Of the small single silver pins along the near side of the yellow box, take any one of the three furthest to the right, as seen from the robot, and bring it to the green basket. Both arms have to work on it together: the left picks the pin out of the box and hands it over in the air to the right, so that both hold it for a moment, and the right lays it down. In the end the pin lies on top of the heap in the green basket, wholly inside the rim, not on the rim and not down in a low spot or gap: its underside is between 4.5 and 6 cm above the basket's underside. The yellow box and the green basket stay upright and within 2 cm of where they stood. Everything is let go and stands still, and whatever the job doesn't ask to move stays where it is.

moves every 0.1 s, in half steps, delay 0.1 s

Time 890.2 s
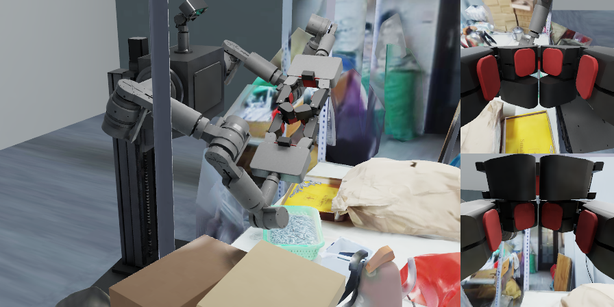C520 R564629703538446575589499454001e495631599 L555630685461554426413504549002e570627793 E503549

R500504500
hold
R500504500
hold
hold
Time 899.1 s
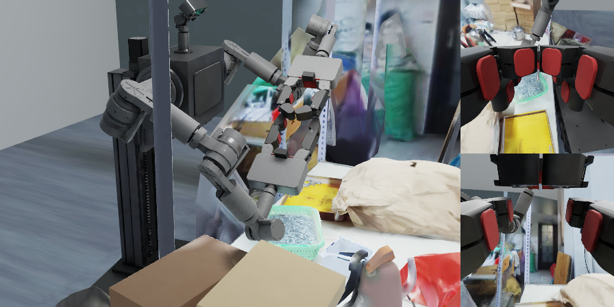C520 R561638699538446575589499454106e490640597 L556631685461555426412503548002e570628793 E503549

R499502496
R499502496
hold
hold
hold
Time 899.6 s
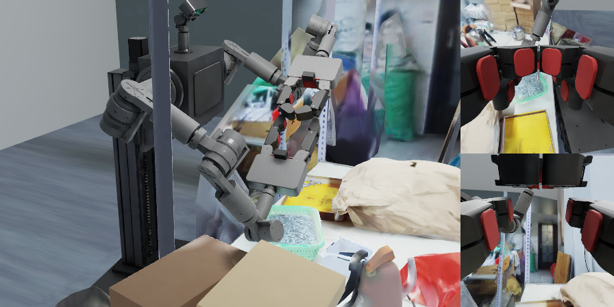C520 R561639698538446575589499454106e489640597 L556631685461555426412503548002e570628793 E503549

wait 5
R500494500
R500490500
R500488500
R502488499
R502490499
R502490499
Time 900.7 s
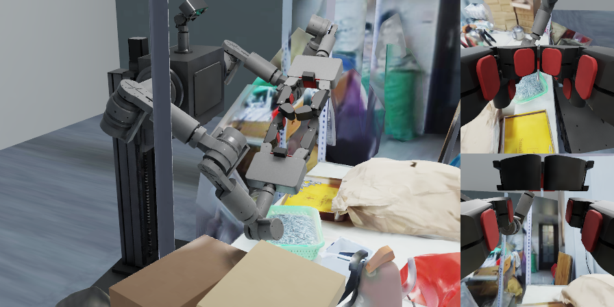C520 R560636698538446575589500455106e490638596 L556631685461555426412503548002e570628793 E503549

R502488499
R502488499
R500494500
hold
hold
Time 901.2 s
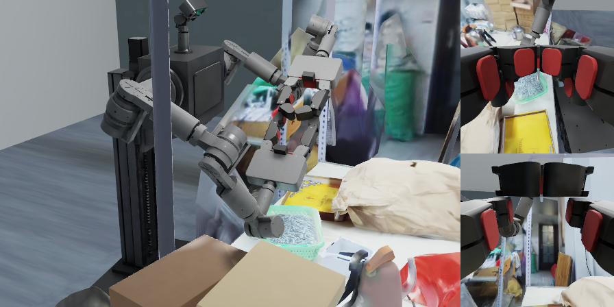C520 R560634698538445575589500455106e490636595 L556631685461555426412503548002e570628793 E503549

hold
R502500499
R504500499
R502500499
R504500499
R503500497
R503500497
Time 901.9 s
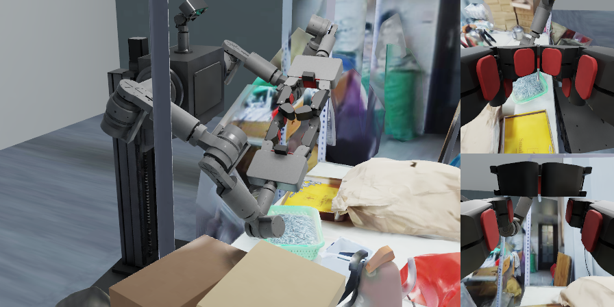C520 R561634698538446575589499454106e490636595 L556631685461555426412503548002e570628793 E503549

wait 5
L499500498
L501502496
hold
hold
L499500498
hold
hold
hold
hold
R500496500
R498494501
R497496499
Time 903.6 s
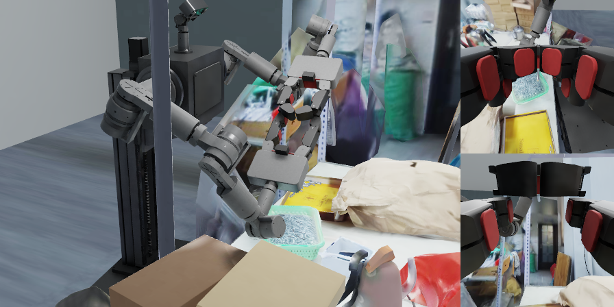C520 R561634697538446575589500455106e490636595 L556631685461555426412504548002e570628793 E503549

R499496498
R499496498
R499494498
R500496500
hold
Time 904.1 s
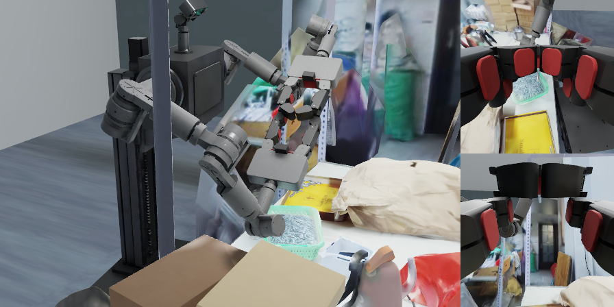C520 R561634697538446575589500455106e491635594 L556631685461554425412504548002e570628793 E503549

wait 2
R499498498
R499498498
R499496498
R499496496
R501494496
R501494497
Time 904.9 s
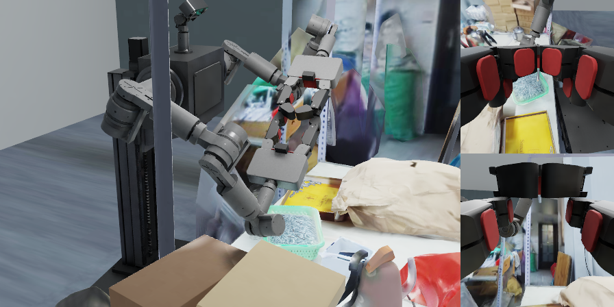C520 R561633697538446575589500455106e491635594 L556631684461554425412504548002e570627793 E503549

hold
hold
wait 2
R499498498502500499460
R499498498502500499460
R497496499500500500460
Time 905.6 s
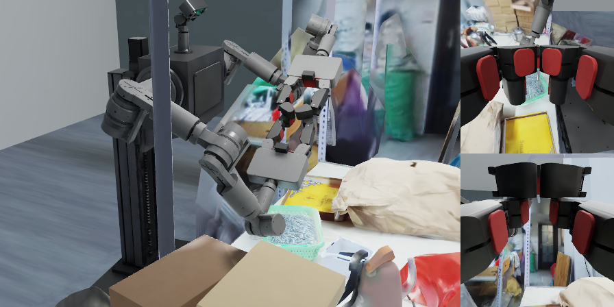C520 R561633697538446575589500454067e491634593 L555630684461554425412504548002e570627793 E503549

R498498501500500500460
R499498498500500500496
R499498498500500500487
hold
hold
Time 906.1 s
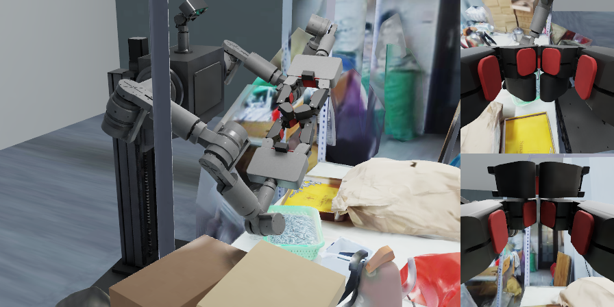C520 R561632697538446575589500454002e491634593 L555630684461554425413504548002e570627793 E503549

hold
hold
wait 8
R499502498500500500540
R499504496500500500540
R498504494502500499540 L503502501
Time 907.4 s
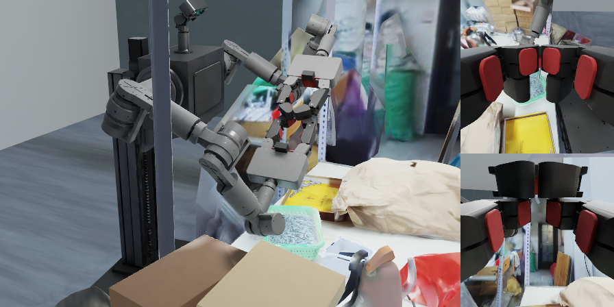C520 R561633697538447575589500454051e491634593 L555630684461554425412504548002e570627793 E503549

R499504498502500499540
R499502498500500500540
R498500501500500500532
R500500500500500500522
R500500500500500500512
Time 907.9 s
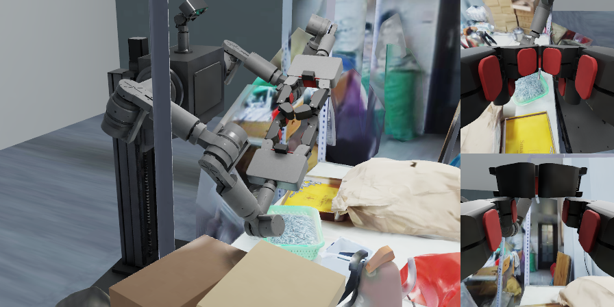C520 R561633696538446575589500454106e491634593 L555630684461554425412504548002e570627793 E503549

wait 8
R497500499
R497502497
hold
R497502499
R497502497
hold
hold
